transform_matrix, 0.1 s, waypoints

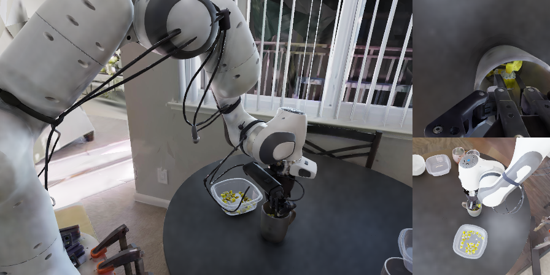R 623 -53 89, -2 -1 -100, 20 98 -1, 15. Camera 55 -484 660, 52 75 -42, 83 -56 2
matrix: -0.979 0.204 -0.018 0.623 0.204 0.979 -0.008 -0.053 0.016 -0.011 -1.000 0.089; gripper: 0.015

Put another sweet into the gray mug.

matrix: -0.979 0.204 -0.006 0.631 0.204 0.979 -0.006 -0.051 0.005 -0.007 -1.000 0.083; gripper: 0.000
